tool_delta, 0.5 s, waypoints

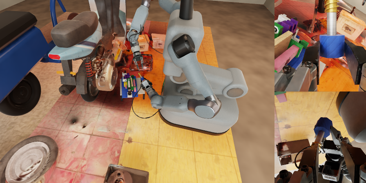R 32 794 923, 25 65 -72, 97 -23 13, 29. L 47 848 863, -34 13 93, 82 -45 36, 28. Camera 1126, 0 76 65, 100 0 0

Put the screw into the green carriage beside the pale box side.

R538543494541487528501 L502506549508505439472
